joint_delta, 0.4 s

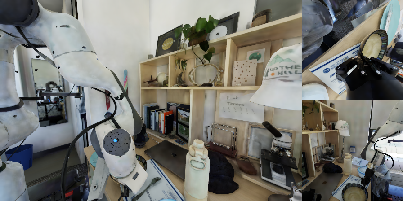R joints -30 5 6 -157 71 149 -60, 359 -86 53, 28 42 -86, 46 73 50, 7. Camera 161 -484 482, 65 75 -12, 76 -65 -1

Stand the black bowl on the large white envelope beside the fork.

R502507499503496503505529
